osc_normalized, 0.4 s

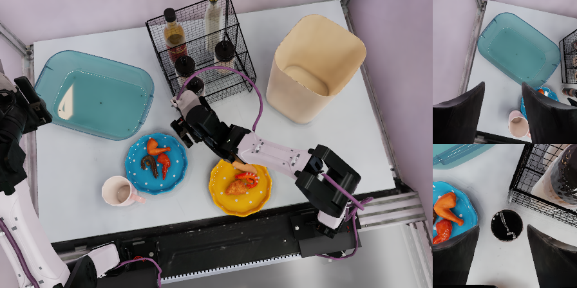R 356 46 93, 65 47 -61, 58 -82 -1, 71. L 352 371 385, 80 15 -58, 18 -98 0, 54. Camera 25 17 1046, 26 -4 -97, -17 -99 -1

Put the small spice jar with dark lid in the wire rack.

[0.003, -0.002, 0.005, 0.000, 0.000, 0.000, -0.67, 0.000, 0.000, 0.000, 0.000, 0.000, 0.000, -0.27]
